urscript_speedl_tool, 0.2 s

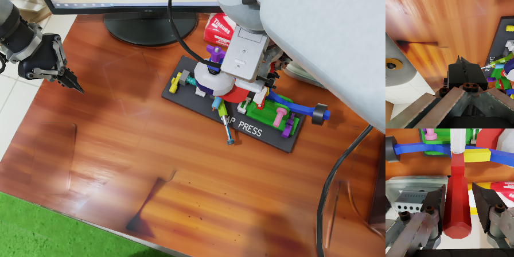R 143 608 319, 24 96 16, -90 15 41, 28. L -212 634 280, 45 86 -24, 49 -2 87, 0. Camera 842, 0 95 31, 100 0 0

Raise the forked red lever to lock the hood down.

speedl(in_tool([-0.002, -0.001, -0.008, 0.02, 0.00, 0.01]), a=5) # right
rq_move(156) # right
speedl(in_tool([0.000, 0.000, 0.000, 0.00, 0.00, 0.00]), a=5) # left
rq_move(255) # left
